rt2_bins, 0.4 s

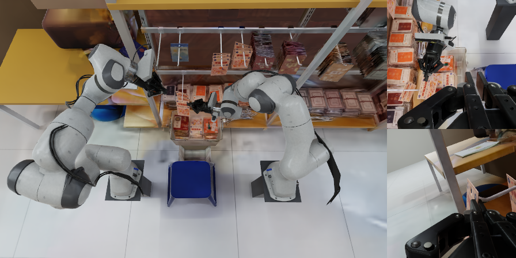R 455 86 482, 25 97 -9, 91 -26 -31, 3. L 310 184 857, 0 -64 -77, -100 1 0, 11. Camera -244 23 1705, 39 2 -92, 1 -100 -2

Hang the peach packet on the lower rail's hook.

0 143 128 118 128 126 128 255 128 128 128 128 128 128 220
